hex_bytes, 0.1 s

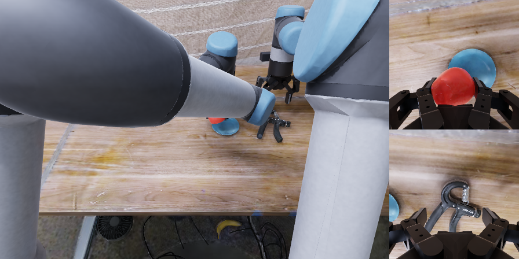R 273 554 648, 2 98 -21, 100 0 9, 85. L 67 565 597, 1 99 17, 99 1 -11, 53. Camera 632, -1 73 69, 100 1 0

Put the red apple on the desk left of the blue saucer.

7F58007E980080080000A8017F17F3800800800D62
